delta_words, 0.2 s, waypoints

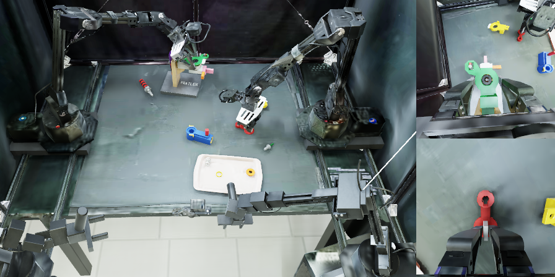R 158 996 904, -4 100 3, 54 0 84, 6. L -50 876 1146, 61 78 -11, -18 1 -98, 52. Camera 1017, 0 76 65, 100 0 0

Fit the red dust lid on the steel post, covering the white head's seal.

R right 0 tipaway 0 close 6 L down 6 away 1 tipaway 1 tipleft 4 close 40
